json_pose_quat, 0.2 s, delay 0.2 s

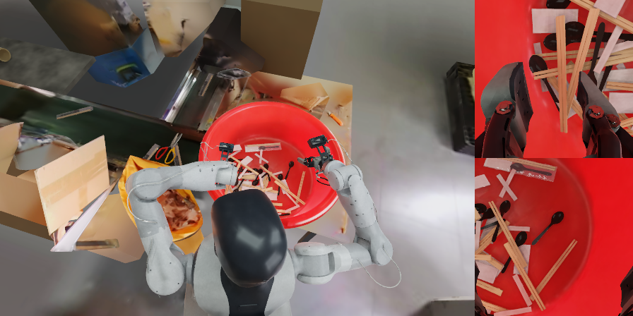R 453 -343 284, 77 20 -60, 26 -96 1, 126. L 486 38 156, 59 -5 -80, -18 -98 -7, 41. Camera -103 20 1257, 50 -3 -87, -6 -100 0
{"right": {"position": [0.453, -0.343, 0.284], "rotation": [0.053, -0.887, -0.122, -0.443], "gripper": 0.126}, "left": {"position": [0.486, 0.038, 0.156], "rotation": [0.006, -0.945, 0.097, -0.314], "gripper": 0.041}}

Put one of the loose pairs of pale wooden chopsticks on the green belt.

{"left": {"position": [0.485, 0.038, 0.150], "rotation": [0.007, -0.945, 0.096, -0.313]}}
